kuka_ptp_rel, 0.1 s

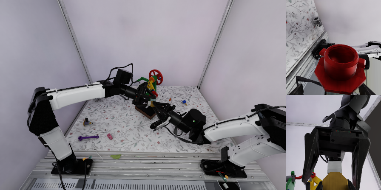R joints 65 83 28 69 7 -98, 201 -43 288, 54 80 25, -24 -14 96, 28. L joints -45 100 84 -18 51 -54, 230 -26 292, -18 -92 -34, -24 -29 93, 72. Camera -176 4 666, 77 2 -64, 1 -100 -2

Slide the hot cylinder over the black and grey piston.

R: GRIP(0.0)
L: PTP_REL {A1 -0.28, A2 0.32, A3 0.19, A4 0.26, A5 -0.22, A6 -0.20}
L: GRIP(72.8)
